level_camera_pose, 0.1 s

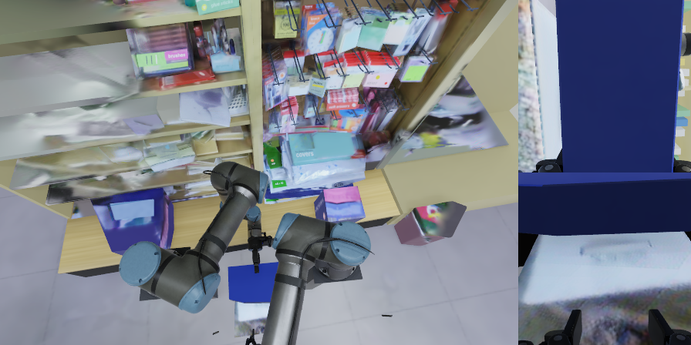R -27 1443 -73, -1 57 82, 100 0 1, 60. L -41 1410 179, 8 -4 -100, -4 -100 4, 66. Camera 1804, -2 88 47, 100 2 0
R493861232499557582600500501060 L490853295508496400496400504066

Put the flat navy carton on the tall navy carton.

R494861230499557582600500501060 L489852295508495400496400504026
